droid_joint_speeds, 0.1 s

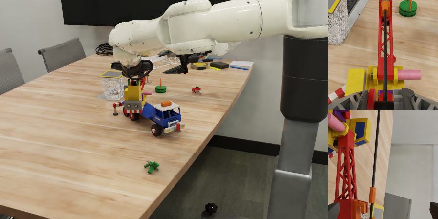R joints -7 -21 -30 -91 -15 -12 -25, 537 -223 183, 74 62 -26, 20 16 97, 69. L joints 7 -62 9 -63 -65 19 -37, 573 -21 175, 23 -71 -66, -95 -30 -1, 28. Camera 47 1043 529, 33 -86 -38, -93 -36 -1

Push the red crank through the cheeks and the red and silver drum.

[0.00, 0.00, 0.00, 0.00, 0.00, 0.00, 0.00, 0.23, 0.00, -0.01, 0.00, 0.02, 0.00, 0.00, -0.01, 0.82]
